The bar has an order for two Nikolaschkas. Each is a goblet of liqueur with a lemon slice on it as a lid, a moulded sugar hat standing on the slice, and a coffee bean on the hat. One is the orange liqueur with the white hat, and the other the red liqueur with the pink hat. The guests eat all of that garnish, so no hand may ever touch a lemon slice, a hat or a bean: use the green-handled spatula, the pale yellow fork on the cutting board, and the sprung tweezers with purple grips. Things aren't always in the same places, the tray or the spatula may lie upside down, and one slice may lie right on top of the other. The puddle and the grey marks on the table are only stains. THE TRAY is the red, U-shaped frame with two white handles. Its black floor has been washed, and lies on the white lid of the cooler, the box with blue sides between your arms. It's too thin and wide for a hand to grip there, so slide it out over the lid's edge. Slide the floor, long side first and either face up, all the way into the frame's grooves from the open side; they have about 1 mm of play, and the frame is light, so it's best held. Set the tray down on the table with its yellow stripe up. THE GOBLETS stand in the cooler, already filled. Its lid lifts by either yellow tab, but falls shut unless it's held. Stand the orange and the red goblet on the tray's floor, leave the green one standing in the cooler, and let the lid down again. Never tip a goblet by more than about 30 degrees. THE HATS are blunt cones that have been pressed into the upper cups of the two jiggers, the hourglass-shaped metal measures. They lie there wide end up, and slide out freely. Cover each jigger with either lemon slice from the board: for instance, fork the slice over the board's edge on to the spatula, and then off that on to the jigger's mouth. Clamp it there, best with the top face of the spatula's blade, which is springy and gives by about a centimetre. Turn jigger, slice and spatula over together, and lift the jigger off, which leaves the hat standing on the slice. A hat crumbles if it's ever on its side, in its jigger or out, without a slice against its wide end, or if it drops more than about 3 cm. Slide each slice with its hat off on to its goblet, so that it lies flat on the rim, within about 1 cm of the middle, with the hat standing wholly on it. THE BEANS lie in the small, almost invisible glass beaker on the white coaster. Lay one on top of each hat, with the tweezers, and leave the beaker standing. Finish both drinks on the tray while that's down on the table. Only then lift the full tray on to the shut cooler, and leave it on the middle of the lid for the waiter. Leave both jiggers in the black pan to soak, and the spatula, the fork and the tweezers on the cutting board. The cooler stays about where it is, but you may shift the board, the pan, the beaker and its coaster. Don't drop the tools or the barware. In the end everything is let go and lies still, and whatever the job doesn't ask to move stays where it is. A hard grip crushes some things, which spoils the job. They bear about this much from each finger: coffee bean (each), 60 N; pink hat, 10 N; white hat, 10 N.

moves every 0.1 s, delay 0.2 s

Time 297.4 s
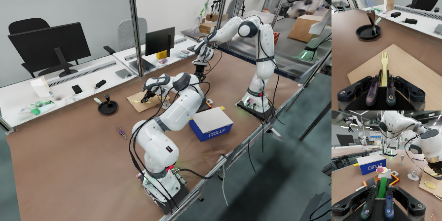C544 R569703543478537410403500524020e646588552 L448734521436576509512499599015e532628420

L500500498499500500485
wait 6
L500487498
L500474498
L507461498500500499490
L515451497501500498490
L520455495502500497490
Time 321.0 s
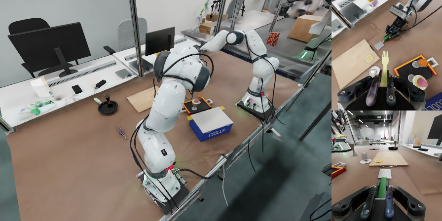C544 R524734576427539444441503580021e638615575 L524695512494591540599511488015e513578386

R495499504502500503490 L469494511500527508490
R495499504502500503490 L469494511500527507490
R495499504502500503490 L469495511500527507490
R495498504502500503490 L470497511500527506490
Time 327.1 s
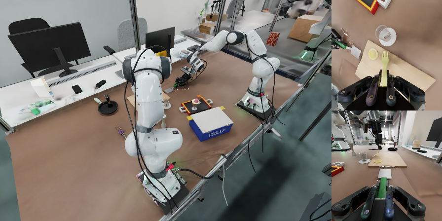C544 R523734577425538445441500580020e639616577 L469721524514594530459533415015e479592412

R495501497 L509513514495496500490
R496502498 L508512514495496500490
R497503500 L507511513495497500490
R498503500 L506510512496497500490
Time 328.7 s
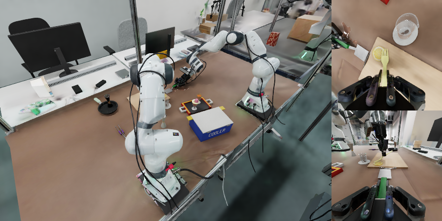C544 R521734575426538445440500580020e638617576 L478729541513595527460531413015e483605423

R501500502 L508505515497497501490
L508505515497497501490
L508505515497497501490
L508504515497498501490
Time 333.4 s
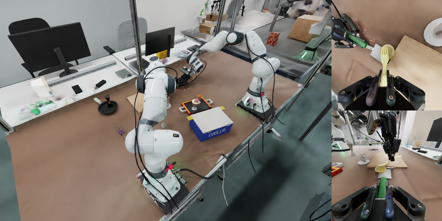C544 R521734576425538445441500581020e639617577 L488728563513596525462528412015e487627433

R505501494
R506501493
R507500492
R507499491
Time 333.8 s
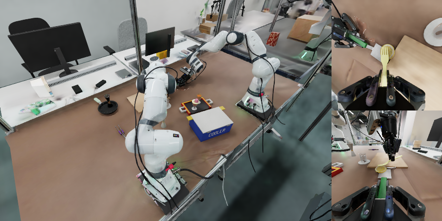C544 R521734575426538445441500580020e639617577 L488728563512596525462528412015e487627433

R507498491
R507498491
R507497491
R507497491
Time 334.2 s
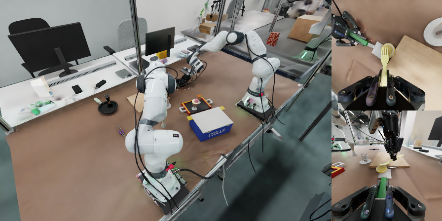C544 R523735573426538444440501580020e639616577 L488728563512596525462528412015e487627433

R507497492
R506497492
R505497492
R504497493
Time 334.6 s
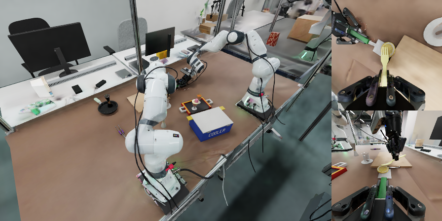C544 R524734571427539443439502579020e639615576 L488728563512596525462527412015e487627433

R503497493501502502490
R502497496501502502490
R502497497501503503490e506498503
R501497499501503503490e506498504
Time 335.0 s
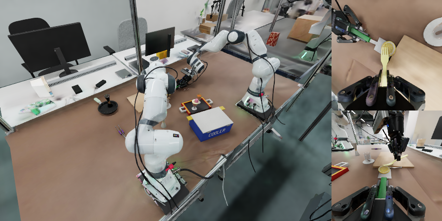C544 R525734569428539443438502579020e639615576 L488728563512596525462527412015e487627433

R502498499500503503490
R502498500500503503490
R502498500500502503490
R502498501500502503490
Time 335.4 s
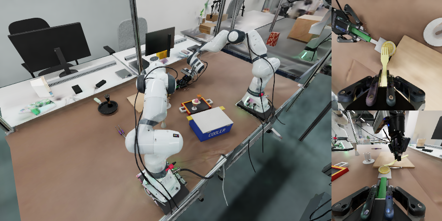C544 R525734568428540443439501579020e640614576 L488728563512596525462527412015e487627433

R501498501500502503490
R501498500500502503490
R501498500500502503490
R501498500500502503490
R501498500500502503490
R501498500500502503490
R501498501500503502490
R501498501500502502490
R500498501
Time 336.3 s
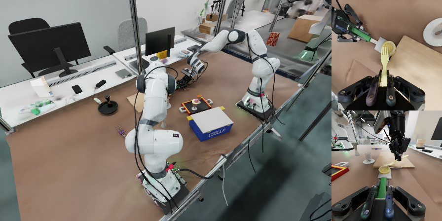C544 R525734568427539444439500579020e640614577 L488728563512596525462527412015e487627433

R499498501
R498498501
R498498500
R498498500
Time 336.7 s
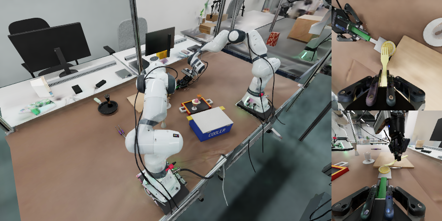C544 R525734568426538444440500580020e641614577 L488728563512596525462527412015e487627433

R498498500
R499498501
R499498501
R499498501
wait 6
R501487501 L495485493501502501490
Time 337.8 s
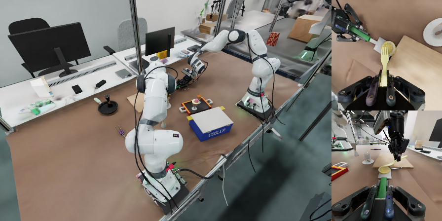C544 R525734569426538445440499580020e641614577 L488728563512596525462527412015e487625433

R503474501 L489471486501504502490
R504460496 L484455472501506503490
R506451490499499499490 L480445460501507503490
R506447477498497498490 L487440452501508504490
R506447467498496497490 L497440448500508504490
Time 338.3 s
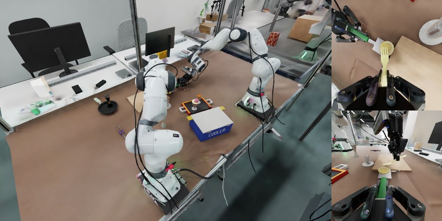C544 R524726569425537445440497580020e643609575 L485719560511596527460529413015e487616429

R505450458498495497490 L506443446500509504490
R504453453498495497490 L510446447500509504490
R504462453498495497490 L512456450501508504490
R503469454498496497490 L512465452501508504490
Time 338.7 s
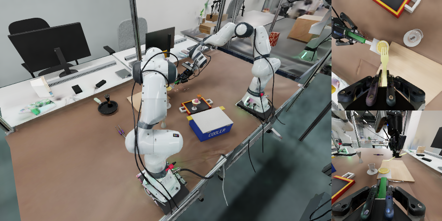C544 R524710559428537442436496577020e647598568 L485700547511596527454529416015e487598418

R502478461498497497490 L509476460501507504490
R500484461498497497490 L510484462501507504490
R499488459499497497490 L511488464502507505490
R497491463499497497490 L510491469502506504490
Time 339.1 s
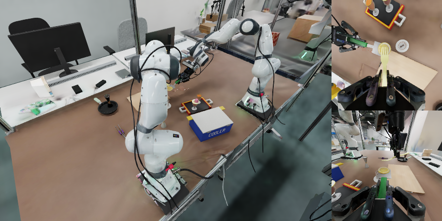C544 R525702545431537438432497574020e649592562 L489691535511596526449528419015e488586406

R496493460499497497490 L512493469502506504490
R496495457499497497490 L512494468502507504490
R496496461500498497490 L510495471502507504490
R496497459500498497490 L510495470502507504490
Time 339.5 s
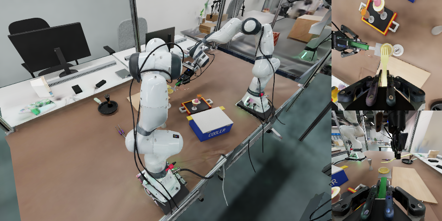C544 R525700533434537435429498571020e648589558 L494689525510596527445528421015e489580398

R495497458501497498490 L511495469502507504490
R495497462 L509494472503506504490
R495497460501497499490 L510494471503506504490
R495497458501497500490 L511494470503507504490
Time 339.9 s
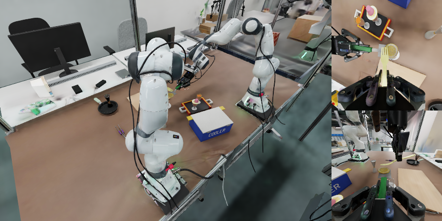C544 R524700520436538433427500568020e646589555 L498690515509596527441527424015e490576391

R495498462 L510494473502506503490
R495499460501497500490 L510494471502506503490
R494499458500496500490 L508495470503506504490
R493499462500497500490 L507495473503506504490
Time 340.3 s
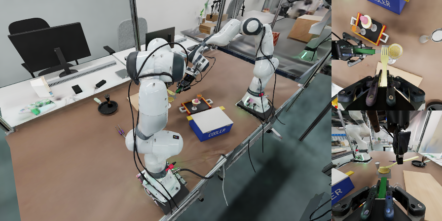C544 R524700507439538431425499566020e644589552 L501690506508596527437526427015e491573383

R491501459500497500490 L504497468503506503490
R490503459500497501490 L502498466503505503490
R489504461 L500499466503505503490
R485507467e481512492 L496501472503506503490
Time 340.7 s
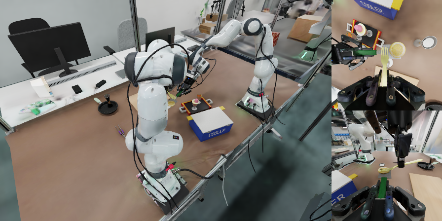C544 R525700495442539429422499563020e642588548 L503692496507596528434526430015e490570376

R481509475e479515494 L494502479503506503490
R477509482499500501490 L492502487503506503490
R476508490 L494500495503505502490
R476508494 L493499499502504502490
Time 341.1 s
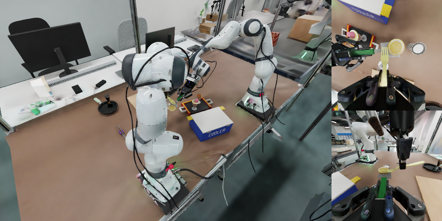C544 R525701485443539428421499561020e640589546 L502695486506596529431525432015e490569370

R476508496 L493498501502503501490
R477508496 L492497502502502501490
R478508495 L492497502
R478507494 L492497502
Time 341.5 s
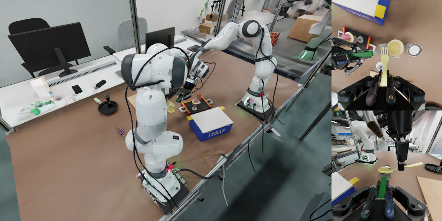C544 R523702484443539427421499561020e638591546 L501697484506596529429524433015e490569369

R478507493 L492497502
R479506495 L493496503
R481506497e486510493 L494494505
R482505498e488509494 L496492507
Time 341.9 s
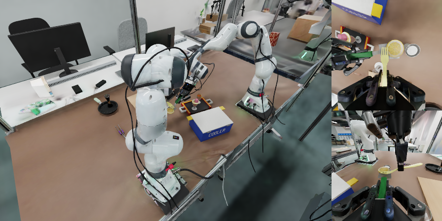C544 R522703482443539427421499561020e636593546 L500699482505596529429524433015e490569369

R483504499 L497491508
R484501498 L497491508
R484500499 L497491508
R484500499 L497491508
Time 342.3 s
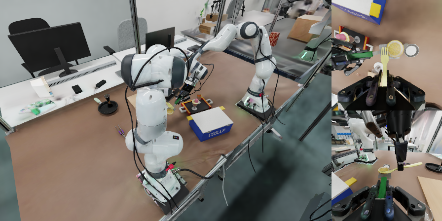C544 R521704482443539428421499561020e635593545 L499699482505596529429524434015e490569369

R485501499 L497491508
R485501499 L497491508
R485501499 L498492507
R485501499 L499494506
R485501499 L501496505
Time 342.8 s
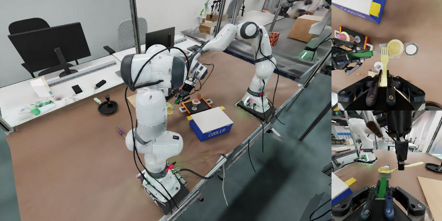C544 R521704482443539428421499562020e635593545 L499698483505595530428525435015e489569369

R485501498 L501498504
R487501498 L502500503
R491501497 L502500503
R494501498 L502500503
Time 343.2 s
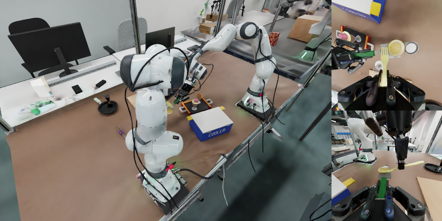C544 R519704482443539428421498562020e635594544 L498697483506595531428525435015e489569368

R495501499 L502500503
R495500500 L502500503
R495500499 L502500503
R495500499 L501500503
R495500499 L501501502
R495500499 L501502501
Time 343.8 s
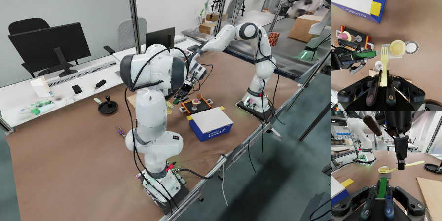C544 R518705482442539428421498562020e634594544 L498697484506595531428526435015e489569368

R495500499 L501502501
R496500499 L501502501
R498501499 L501502501
L501503500
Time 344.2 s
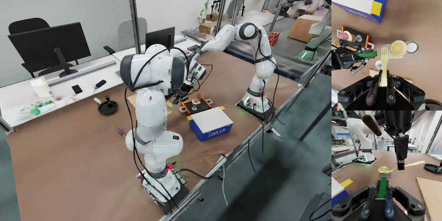C544 R517704482442538428422498562020e633595544 L498696484506595531428526435015e489569368

L501503500
L501503500
L501503500
L501503500
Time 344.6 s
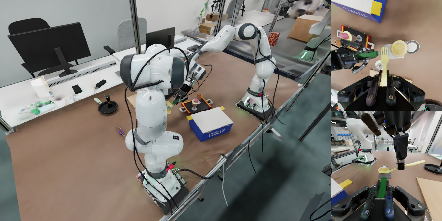C544 R517705482442538428422499562020e633595544 L498696484506595531428526435015e489569368

R499500499501500499490 L501508499
R498501498 L501512497
R498502498 L501514497
R499502499 L500515497
R500503500 L500516498
R500503501 L500515500
R500503501 L500513501
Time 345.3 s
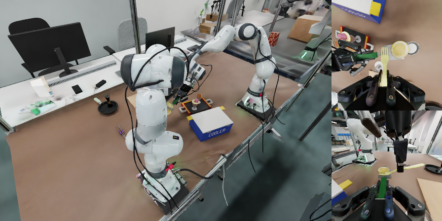C544 R517704481442538427421498562020e633595544 L499699483506595529428525435015e489569370

R500502501e500498494 L500513501
R500502501e500498493 L500513501
L500511501
L500509501
